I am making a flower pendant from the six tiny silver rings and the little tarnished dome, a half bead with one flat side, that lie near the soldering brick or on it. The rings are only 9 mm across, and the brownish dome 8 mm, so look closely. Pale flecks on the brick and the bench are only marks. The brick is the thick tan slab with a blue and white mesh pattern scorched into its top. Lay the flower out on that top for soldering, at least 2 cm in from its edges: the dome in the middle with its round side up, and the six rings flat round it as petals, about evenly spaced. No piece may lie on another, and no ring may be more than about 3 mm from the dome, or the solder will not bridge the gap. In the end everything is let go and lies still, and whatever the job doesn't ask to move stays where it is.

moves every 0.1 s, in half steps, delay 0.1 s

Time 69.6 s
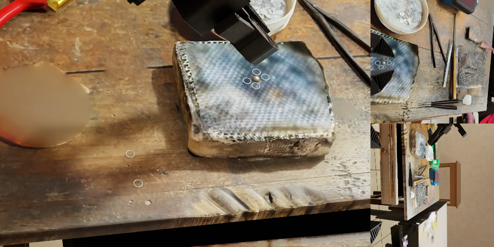C549 R623621290485525595599501516095e595663198 L543656410560577523535500406019e449600337

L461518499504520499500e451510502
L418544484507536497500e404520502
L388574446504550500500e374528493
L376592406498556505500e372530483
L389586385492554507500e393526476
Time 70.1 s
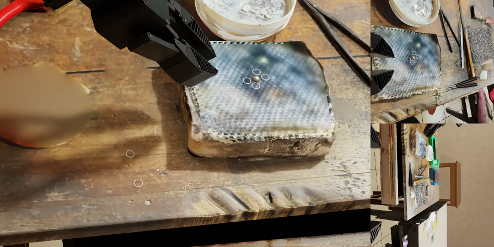C549 R623621290485525595599501516095e595663198 L526664403566575506505504400019e433603337

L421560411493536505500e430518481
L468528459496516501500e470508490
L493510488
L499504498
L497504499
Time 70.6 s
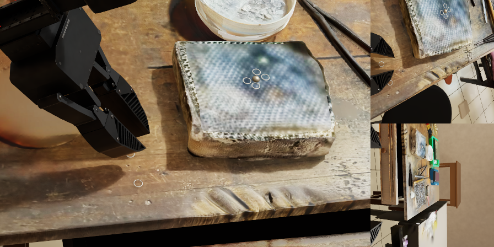C549 R623621290485525595599501516095e595663198 L514674389564576489483500401019e419606333

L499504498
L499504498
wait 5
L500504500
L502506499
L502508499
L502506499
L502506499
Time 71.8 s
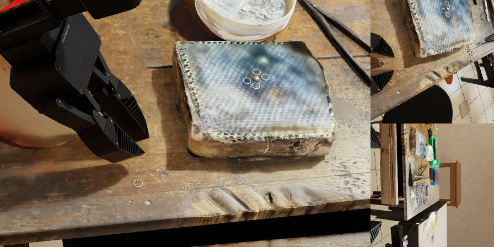C549 R623621290485525595599501516095e595663198 L514675389563576489483500401019e419606334

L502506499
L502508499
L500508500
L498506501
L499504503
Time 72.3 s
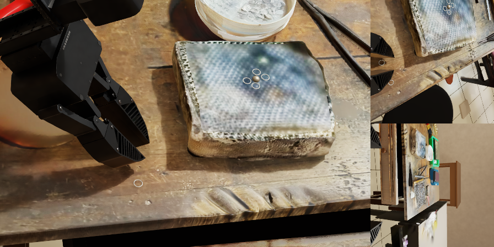C549 R623621290485525595599501516095e595663198 L514676388564576489483500401019e419607334

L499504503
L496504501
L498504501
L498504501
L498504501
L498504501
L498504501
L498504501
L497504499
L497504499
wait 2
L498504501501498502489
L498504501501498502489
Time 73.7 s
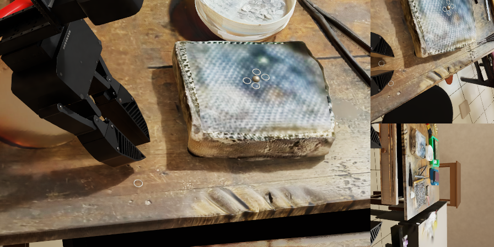C549 R623621290485525595599501516095e595663198 L514676389564576489483500401019e419607334

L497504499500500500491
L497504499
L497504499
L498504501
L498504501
